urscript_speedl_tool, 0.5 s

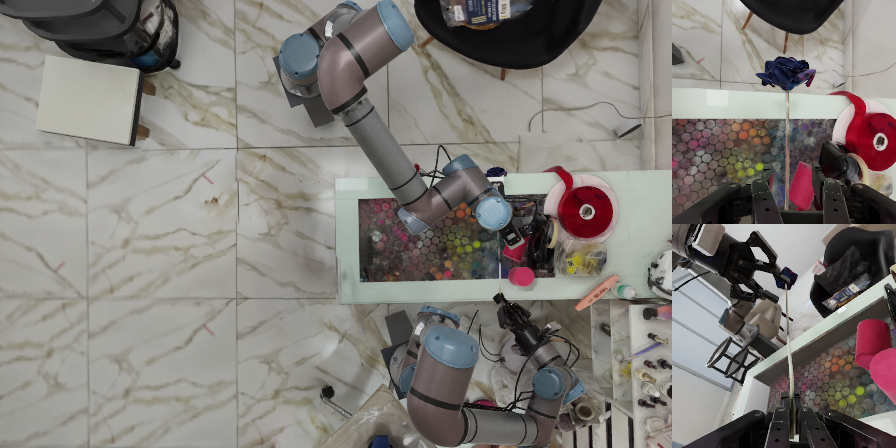R 392 1817 -229, -52 43 74, 70 71 8, 6. L 382 1776 11, 25 97 1, 97 -25 3, 43. Camera 1981, -4 100 -1, 100 4 0

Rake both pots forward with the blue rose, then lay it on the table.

speedl(in_tool([0.000, 0.000, 0.000, 0.00, 0.00, 0.00]), a=5) # right
rq_move(255) # right
speedl(in_tool([0.026, 0.011, -0.040, 0.05, 0.02, 0.04]), a=5) # left
rq_move(128) # left
